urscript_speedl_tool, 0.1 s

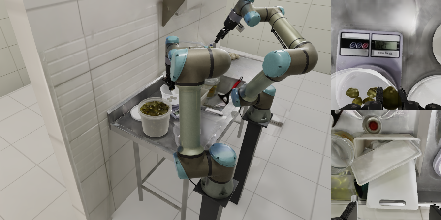R 345 532 1515, -38 88 28, -57 2 -82, 88. L 40 765 1304, 0 100 0, -74 0 -67, 20. Camera 951, 0 58 81, 100 0 0

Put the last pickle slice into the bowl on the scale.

speedl(in_tool([0.000, 0.000, 0.000, 0.00, 0.00, 0.00]), a=5) # right
rq_move(0) # right
speedl(in_tool([-0.059, -0.127, 0.037, 0.01, -0.01, -0.08]), a=5) # left
rq_move(198) # left
